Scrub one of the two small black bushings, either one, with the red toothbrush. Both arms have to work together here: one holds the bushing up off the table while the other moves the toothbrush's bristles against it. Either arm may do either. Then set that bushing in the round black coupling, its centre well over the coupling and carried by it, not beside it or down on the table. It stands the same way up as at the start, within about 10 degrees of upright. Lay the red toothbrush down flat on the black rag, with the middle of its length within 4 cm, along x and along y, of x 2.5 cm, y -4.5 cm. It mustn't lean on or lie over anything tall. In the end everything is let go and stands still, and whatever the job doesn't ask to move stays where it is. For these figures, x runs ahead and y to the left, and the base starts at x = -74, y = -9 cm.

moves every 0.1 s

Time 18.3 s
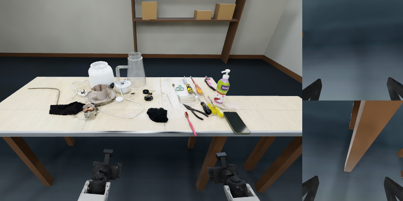C536 R589692358508563577599484502089e580657207 L445688361495561579599513497090e449657209 E500536

R499492498500498501500 L502492498500502499500 B500500502 E499499
R497483496501496502500 L502486496499503499500
R495465492501492504500 L507469492498507497500
R495453488501489505500 L509456490498511496500
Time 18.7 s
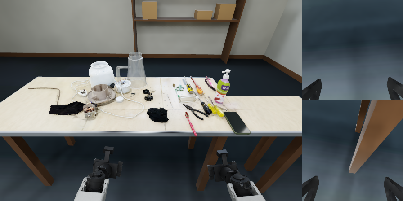C536 R586683356499563578599489510089e583657206 L449679359504563578599508488090e445657209 E500536

R497446485502488505500 L510445489499513496500
R497443484502487505500 L508445488499513497500
R494444483502487505500 L512446489498513497500
R494444482502488505500 L514446492498513498500
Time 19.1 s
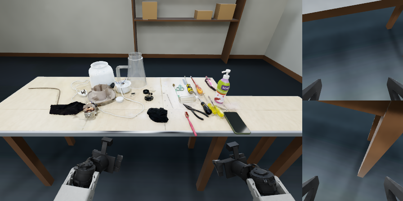C536 R584660351481560578596497526089e596654203 L455660356521562575596501472090e431653211 E500536

R494449475501491503500 L523444496496517500500e373439542
R493454468501493502500 L532435498495521501500e367423560
R491460459501496501500 L544425502494526503500e367406580
R493479472 L536436501494522503500e382410574
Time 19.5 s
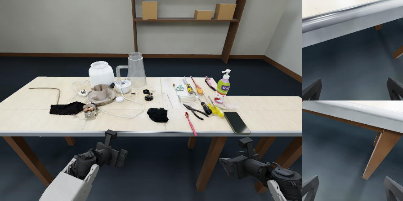C536 R582642340473557578595501532089e606650197 L463650357531562572592499461090e412645219 E500536

R493478465500498499500e547476473 L542432502493525505500e391400586
R494469458 L546427505492528506500e399388598
R491479468500497500500 L534439503493523507500e412395585
R493477467 L538433506492525507500e424389593
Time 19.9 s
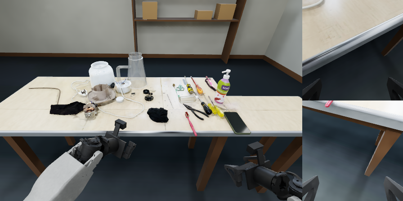C536 R581633329474556578595500532089e622641188 L474638359542563565584499446090e397633234 E500536

R492468469501499500500e539470485 L544432514491528509500e437380605
R484457466501497500500 L549430524491530510500e450370616
R490473480501497499500 L540438522491526509500e455376604
R491477492e529479509 L539442530490527511500e466374608
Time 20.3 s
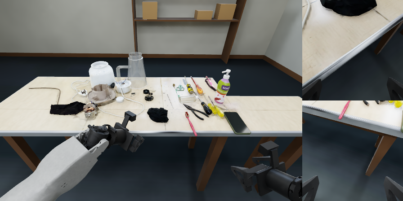C536 R578620320473555579595500532089e634632186 L484631360549564558577500436090e391623247 E500536

R491476496e531478518 L539443539490528512500e476372611
R492480497 L530448537491524511500e478376600
R492474499502498498500 L532448545491525512500e488375604
R494483498e517485512 L526451543492522512500e490378595
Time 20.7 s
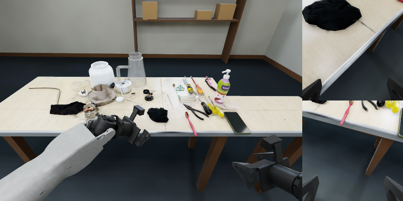C536 R577613319474555579595500531089e642626190 L491627363554567551569499427090e389614259 E500536

R491485498e519483511 L528450551492523513500e500376599
R494491498 L521454548493520512500e499380589
R495490499 L524453555493522513500e509378592
R495494498e519479504 L518455552494519512500e508383582
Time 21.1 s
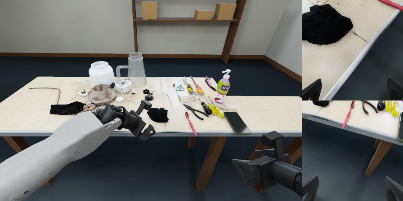C536 R576610320474555579595500532089e647622194 L497624367556570543561499421090e389604269 E500536

R494490498501498501500e525472507 L522454559494520513500e518381586
R496494497e527468506 L517457554495518512500e517387576
R497498497 L513458552496516511500e517391569
R496502496 L517457555496517511500e525392570
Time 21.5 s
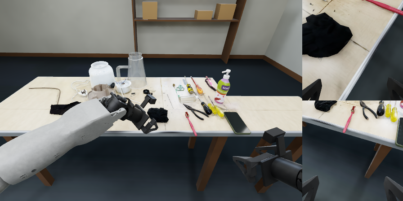C536 R575607320473554580594499533089e654613197 L501621372557574536554499416090e391593278 E500536

R496501497e519473504 L518458557497517511500e531394568
R496501497e525464506 L518458558497516511500e535397565
R497502496e525461507 L517459556498516510500e537402561
R499501498 L516460553498514510500e537409555
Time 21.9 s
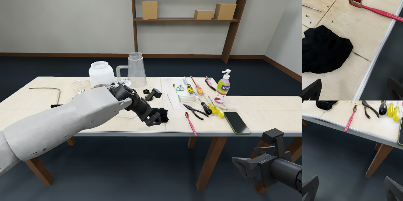C536 R575607319472554579594498534089e660604198 L505618378557577529547498412090e395582288 E500536

R498500499 L513463549499513509500e535417548
R498500499e517469507 L510464545500511508500e533427541
Re520462509 L509467539500509507500e530438534
L507471534501507506500e527450527
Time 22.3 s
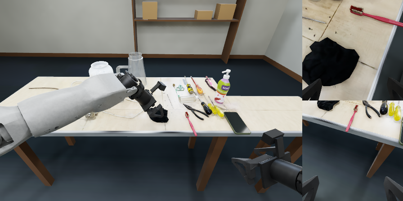C536 R574607319472554579594499534089e663598199 L508614385556580521539498408090e401568296 E500536

L507475528501506504500e523462521
Re508483504 L507480520502504503500e518476514
Re510479506 L506487511
L505497502
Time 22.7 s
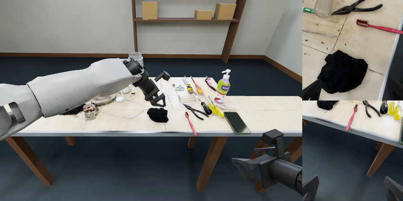C536 R574607319472555579594499534089e665594200 L512606392554581521533502406090e408559302 E500536

L500505500
L499504500
L499503500
L499502500
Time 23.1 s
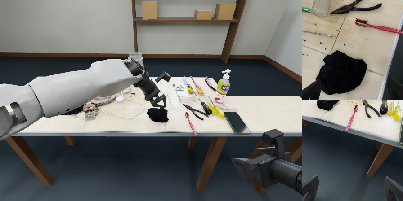C536 R574607319472554579594500534089e666593200 L512607392554582520533501406090e408559302 E500536

L500502500
hold
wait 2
B504502500
B509504500
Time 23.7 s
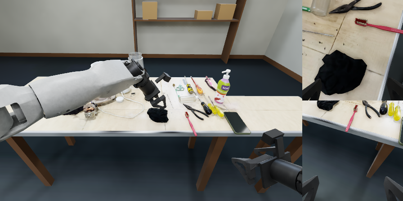C536 R574607319472554579594500534089e666592201 L512607392554582520533501406090e408559302 E500536

B513507500
B516509500
B517510500
B518510500
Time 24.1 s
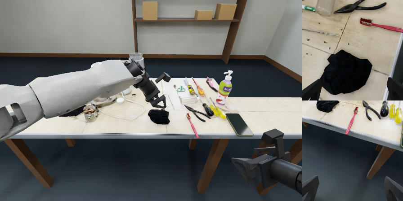C535 R572606323473554580595500533089e663591203 L511606396554582519532501405090e406558308 E500536

B518510500
B518510500
B518510500
B518510500
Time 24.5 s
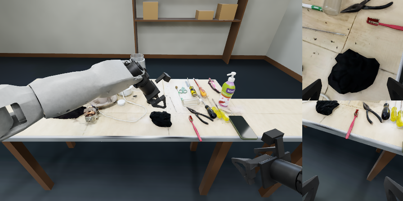C536 R577608321471554579594500535089e670593203 L514608393554582520534501406090e411560302 E500536

B518510500
B518510500
B518510500
B518510500
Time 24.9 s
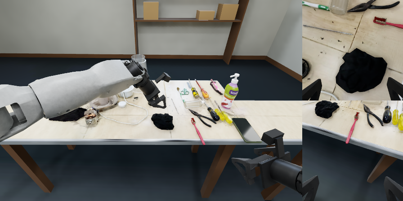C536 R575603323472554579594500534089e667589205 L513604396554582520533501406090e409556306 E500536

B518510500
B518510500
B518510500
B517510500
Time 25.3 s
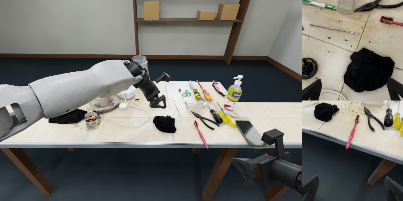C535 R574605324472554579594500534089e666590206 L512605397554582520533501406090e408557307 E500536

B517510500
B517510500
B518510500
B518510500
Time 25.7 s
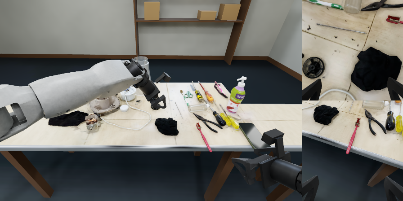C536 R572602323472554579594500534089e663587204 L510602396554582520533501406090e406554307 E500536

B518510500
B518510500
B518510500
B518510500
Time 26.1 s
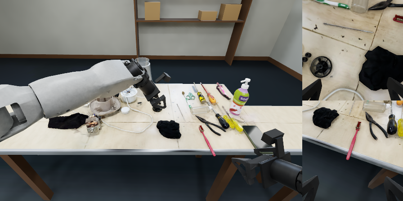C535 R574605321472554579594500534089e666590203 L512605394554582520533501406090e408557305 E500536

B518510500
B518511500
B518511500
B518511500
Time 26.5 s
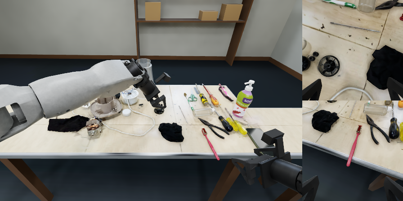C536 R572605323472554579594500534089e664590204 L510605396554582520533501406090e406557306 E500536

B518510500
B518510500
B518510500
B518510500
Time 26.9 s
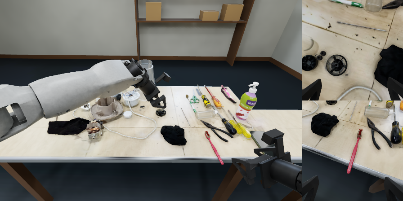C535 R574610322471554579594500534089e667595203 L512610394554582520534501406090e408562304 E500536

B518510500
B518510500
B518510500
B518510500
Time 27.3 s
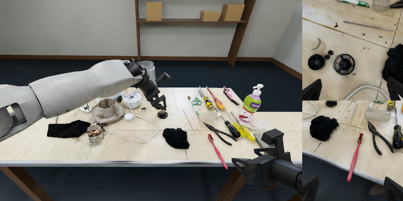C536 R574607328471554579594500534089e667592209 L512607400554582520534501406090e408559310 E500536

B517510500
B517510500
B517510500
B518510500
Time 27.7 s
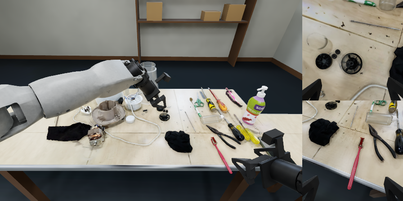C536 R572609321471554579594500535089e664594203 L509609393554582520534501406090e406561302 E500536

B518510500
B518510500
B518510500
B518510500
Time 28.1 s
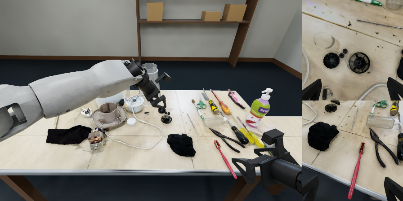C536 R576607321472554579594500534089e667592202 L514607394554582520533501406090e409559305 E500536

B518510500
B513508500
B509506500
B505504500
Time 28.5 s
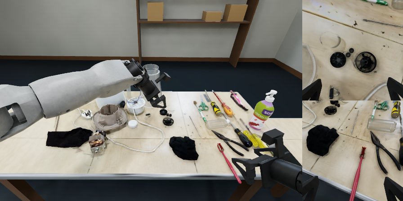C536 R571603319472554579594500533089e662588200 L510603392554582519532501405090e405555304 E500536

hold
hold
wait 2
R500502501500501500500 L502502501499503501500
R500504502499502500500 L504504502499505502500
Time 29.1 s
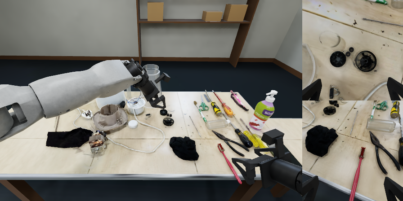C536 R572604319473555579595500532089e662588200 L509604392554582517531499405090e406554304 E500536

R500509503498504500485 L507508506500510505483
R501508507499506499485 L516507506501515506483
R501509508499506499481e500502516 L521505507501517507478e535500516
R502507510500506499489 L522506508501517507487e538506516
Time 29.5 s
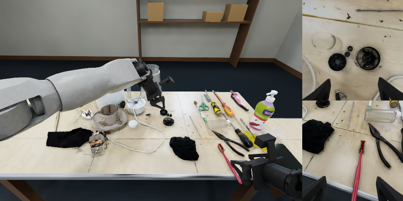C536 R571609320480558579597500525065e662589204 L513607395548587507511502401061e416553309 E500536

R502508510499507499482 L522510508500517506480
R501509510499507500488 L519518505499518508487
R500508510499507501482 L519515506500517508480e543510512
R501509509498506500489 L521508508501517507487e545515510
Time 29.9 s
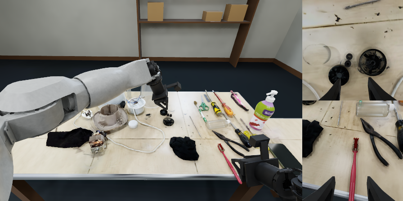C536 R572614323489560579599499515040e659596208 L519613397539592496486501401034e431555314 E500536

R499513507497505500489 L520512506500514504486
R499514505497503500495 L513521502499510505493
R499509503 L508517500499506503500
R500508502498501500500 L505512500500503501500e510518499
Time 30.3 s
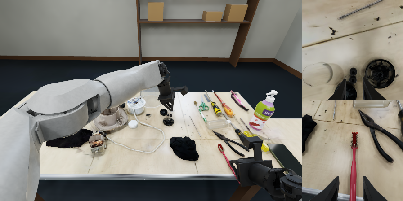C536 R572619324492563577599500511032e655603210 L525618398533594491472500404023e443558315 E500536

R500509501497500499500 L501509501e504520498
R500508501e502496506 L498513500
R500507501498500500500e504494505 L496517498
R501506501 L498511499
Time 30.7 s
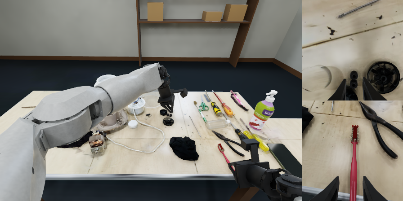C536 R572623324492566574599500511032e655602211 L525622398534594490472500404023e444563315 E500536

R501502502 L500504500
R500503501499500499500 L500504500
R500506501 L500506501e503509499
R500504502499500500500e503495505 L499505502e503509499
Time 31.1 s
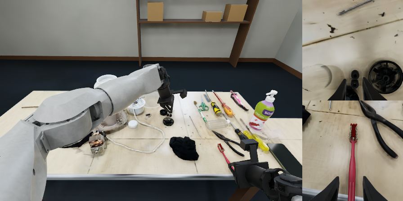C536 R572625324492567573599500510032e656602211 L524623399533594491473501404023e444565315 E500536

R500502501e503494504 L500506499
R501498502 L499504498
R502498502
hold
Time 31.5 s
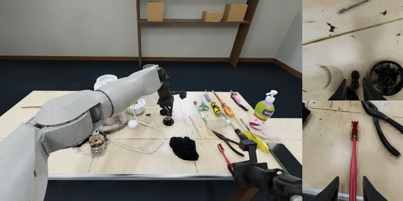C536 R572625324492568573599500511032e656601212 L524625399534594491473500404023e444566314 E500536

hold
R501501501 L502501499
R501503501499500499500 L503503498
R501505501 L503505498
R501505502498500500500 L503508498
R501505500e503494504 L503507497
